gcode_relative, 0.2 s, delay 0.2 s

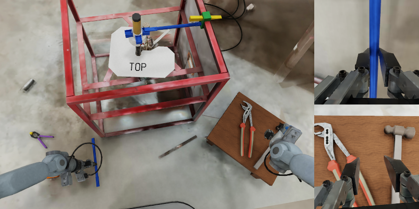R 292 -643 315, 38 -43 -82, -67 -74 7, 36. L 289 242 65, 2 -38 -92, -5 92 -38, 13. Camera 170 -26 1297, 32 -9 -94, -14 -99 5

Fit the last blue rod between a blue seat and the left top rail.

T1 G91 G1 X29.6 Y44.7 Z14.5 A0.7 B2.1 C2.9 S35.3
T2 G91 G1 X-0.4 Y-47.2 Z12.3 A-8.6 B-1.2 C0.0 S0.0
